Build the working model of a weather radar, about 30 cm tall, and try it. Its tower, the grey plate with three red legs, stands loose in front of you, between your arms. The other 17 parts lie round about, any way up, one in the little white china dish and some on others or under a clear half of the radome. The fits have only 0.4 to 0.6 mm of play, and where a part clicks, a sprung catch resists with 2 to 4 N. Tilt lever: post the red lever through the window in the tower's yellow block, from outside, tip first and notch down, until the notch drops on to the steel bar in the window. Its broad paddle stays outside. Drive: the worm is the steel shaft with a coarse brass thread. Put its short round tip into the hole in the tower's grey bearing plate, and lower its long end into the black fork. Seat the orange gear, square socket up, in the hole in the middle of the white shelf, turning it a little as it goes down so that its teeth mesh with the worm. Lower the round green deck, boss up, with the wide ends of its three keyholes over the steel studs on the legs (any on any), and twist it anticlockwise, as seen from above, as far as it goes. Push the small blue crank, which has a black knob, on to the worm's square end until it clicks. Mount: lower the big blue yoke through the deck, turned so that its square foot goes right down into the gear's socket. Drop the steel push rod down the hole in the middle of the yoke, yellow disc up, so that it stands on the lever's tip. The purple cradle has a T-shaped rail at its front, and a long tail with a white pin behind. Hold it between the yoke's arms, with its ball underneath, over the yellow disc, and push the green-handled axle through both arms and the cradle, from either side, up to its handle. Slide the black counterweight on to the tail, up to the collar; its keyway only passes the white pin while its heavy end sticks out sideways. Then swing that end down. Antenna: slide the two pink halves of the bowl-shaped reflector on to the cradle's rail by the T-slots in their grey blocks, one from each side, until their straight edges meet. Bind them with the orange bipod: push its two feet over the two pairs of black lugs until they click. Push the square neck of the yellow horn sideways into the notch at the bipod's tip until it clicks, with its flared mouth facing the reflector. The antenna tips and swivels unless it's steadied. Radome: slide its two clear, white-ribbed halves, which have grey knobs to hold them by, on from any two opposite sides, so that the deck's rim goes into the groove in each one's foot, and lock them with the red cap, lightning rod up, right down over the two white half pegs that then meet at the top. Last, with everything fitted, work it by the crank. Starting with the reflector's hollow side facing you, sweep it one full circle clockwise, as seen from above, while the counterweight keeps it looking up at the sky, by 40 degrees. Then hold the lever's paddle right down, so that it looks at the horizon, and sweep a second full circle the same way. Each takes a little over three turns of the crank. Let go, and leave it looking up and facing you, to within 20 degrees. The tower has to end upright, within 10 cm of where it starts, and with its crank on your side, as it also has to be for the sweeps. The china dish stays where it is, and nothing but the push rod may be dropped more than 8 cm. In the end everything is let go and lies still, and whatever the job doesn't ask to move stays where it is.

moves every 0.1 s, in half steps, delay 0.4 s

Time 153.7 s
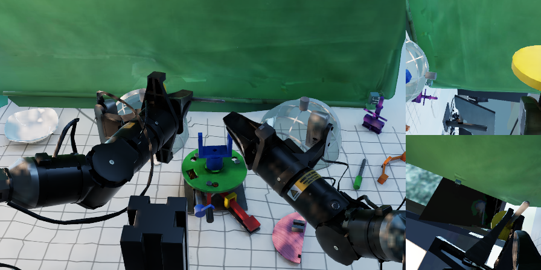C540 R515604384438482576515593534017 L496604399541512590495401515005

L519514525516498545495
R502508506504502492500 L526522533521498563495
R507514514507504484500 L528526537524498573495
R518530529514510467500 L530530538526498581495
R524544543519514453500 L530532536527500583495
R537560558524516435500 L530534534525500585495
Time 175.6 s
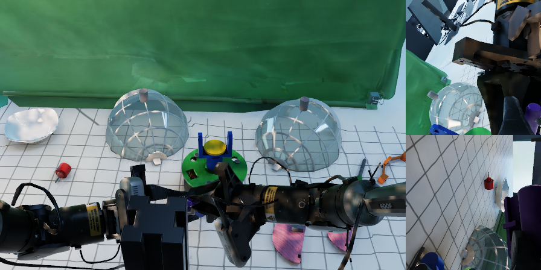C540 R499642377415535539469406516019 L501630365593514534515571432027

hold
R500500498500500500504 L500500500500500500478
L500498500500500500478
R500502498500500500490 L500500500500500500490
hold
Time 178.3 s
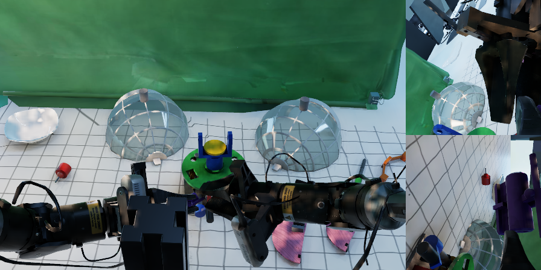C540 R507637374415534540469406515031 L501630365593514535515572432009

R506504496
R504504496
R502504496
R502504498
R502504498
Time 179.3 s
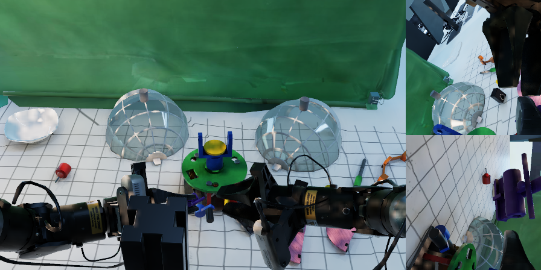C540 R512636371415535539469406516031 L501630365593514535515572432009

L487500511494496498490
L475500521490492497490
L444500539475482491491
L421502552465476488491
L389506558453466483491
L371510559445460477491
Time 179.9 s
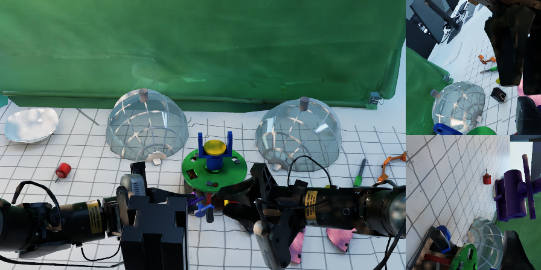C540 R512637371415535539469406516031 L500630367592514537517570431009

R505504512496506500500 L360516546438456473491
R509506524490514503500 L356520534434456470491
R523512547478528505500 L371522517440458469491
R536520568466542506500 L388524504444462471491
R553526591456558508500 L422520496459472476491
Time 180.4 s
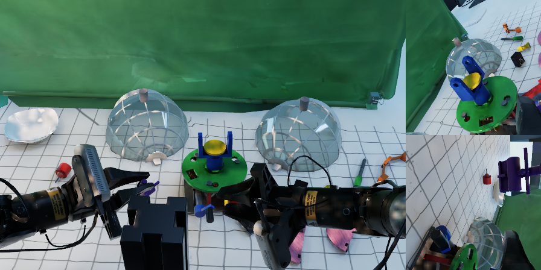C540 R512637371415535539469406517031 L476632381581517556545542421009

R564526605453568513500 L446516493471480484491
R572526606451574517500 L474508493483490491491
R578526602451576519500 L490504493492496496491
R583528594453576523500 L498502494
R587528585455578524500 L498502496
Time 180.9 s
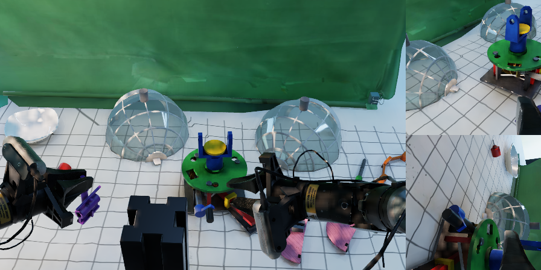C540 R517640381423540550481411541031 L455635384569524568569506428009

R588528577457578526505 L500502496
R592526571459580528505 L500502496
R594526563464580530500
R595528557466580530500
R595526549470580530500
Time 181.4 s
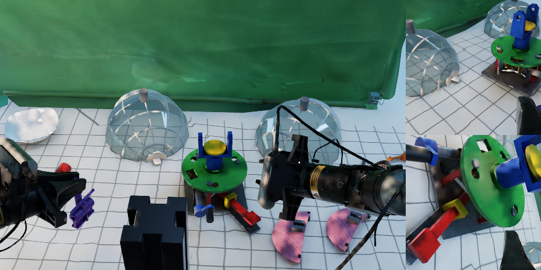C540 R534647400451552570527433569033 L453636383567526569571501430009

R594526543472582532500
R596526535474584531500
R598528527476584529500
R597528517478584529500
R593528511482584529500
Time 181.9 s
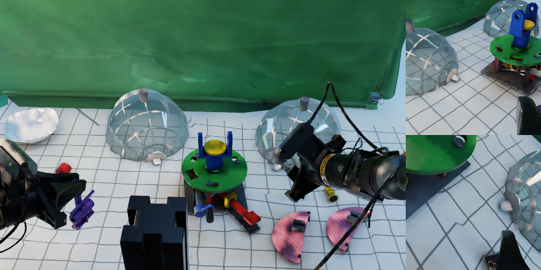C540 R552653410479563575575461554035 L453636383568526569571501430009

R590526505484586529500
R588524499485586527500
R580520494489576523500
R570518490491570521500
R552512491493554514500
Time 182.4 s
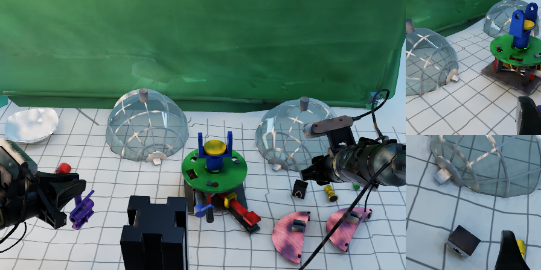C540 R570659413506573568599488504035 L453636383568526569571501430009

R540508494494540508500
R524502497496522502500
R514500499498512498500
R510496501500506496500
R508496504
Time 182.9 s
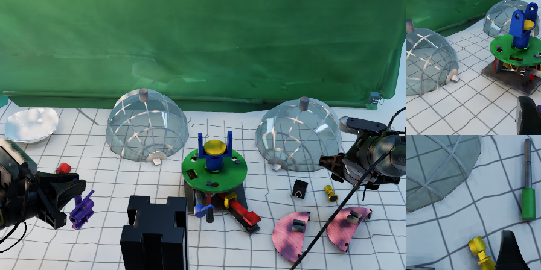C540 R582663412523579557592501461035 L453636383568526569571501430009

R506496504
R506496504
R504496504
R502498502
hold
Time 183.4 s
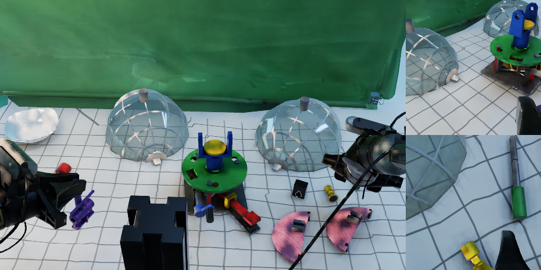C540 R583663412525579556590503456035 L453636383568526569571501430009

hold
hold
hold
R500504504
R502510508500498502500
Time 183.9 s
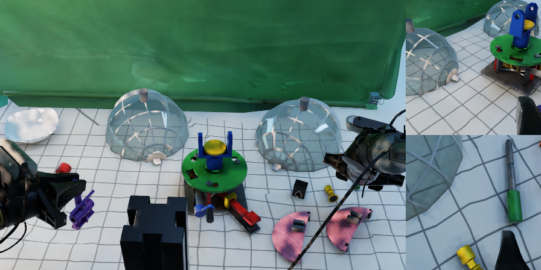C540 R584663412527579555590501456035 L453636383568526569571501430009

R505520516
R509528522
R514536529
R516540533
R514540533
R512536531
R510528528
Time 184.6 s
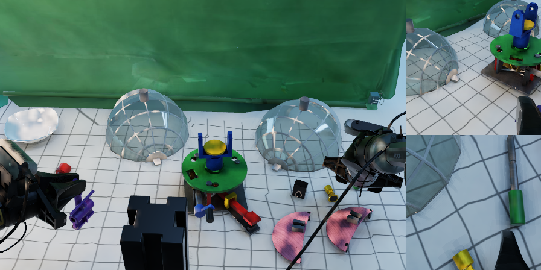C540 R586668414527580554590499457035 L453636383568526569571501430009

R507520522
R505512516
R503508512
R500504508
R500500506
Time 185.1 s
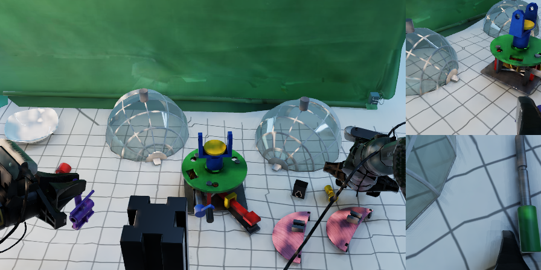C540 R588676419527580554590499457035 L453636383568526569571501430009

R500498504
R500498504
R500498504
hold
hold
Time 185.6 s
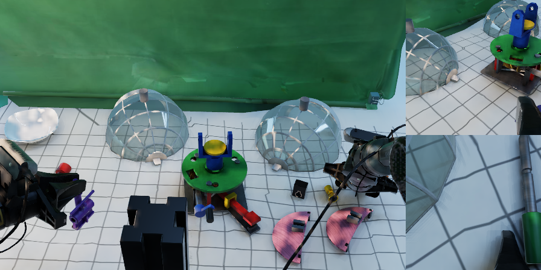C540 R589677420527580554590499457035 L453636383568526569571501430009

R500500502500500500473
R500500500500502500473
R500500500500502500487
hold
R500500498498500500495
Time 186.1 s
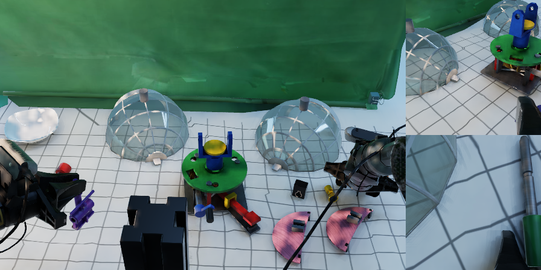C540 R589677421526579555590500457029 L453636383568526569571501430009

R500500500498500500495
R500500500500500498504
hold
hold
hold
